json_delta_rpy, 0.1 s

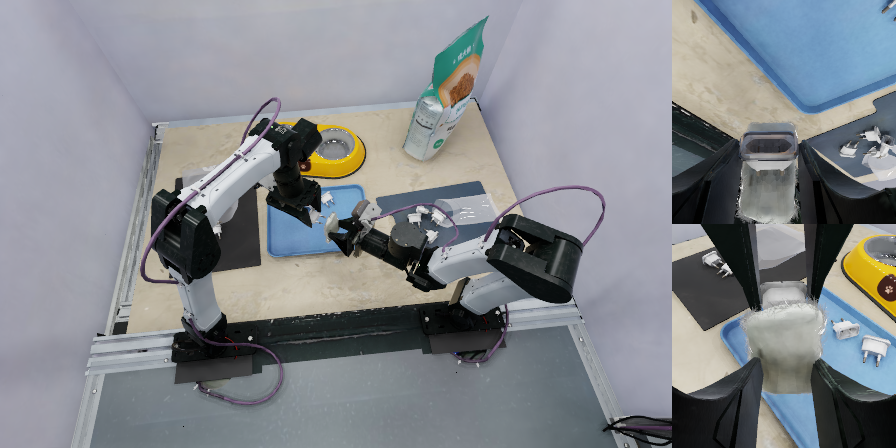R 213 -10 143, 60 80 -2, 80 -59 1, 34. L 251 43 158, -2 -6 -100, 83 -55 1, 38. Camera -190 12 889, 49 -3 -87, -10 -99 -2

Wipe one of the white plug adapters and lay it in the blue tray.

{"right": {"grip": 0.00}, "left": {"position": {"x": -1.5, "y": -2.5, "z": -0.1}, "rotation": {"roll": 0.0, "pitch": -0.1, "yaw": -0.4}, "grip": 0.00}}
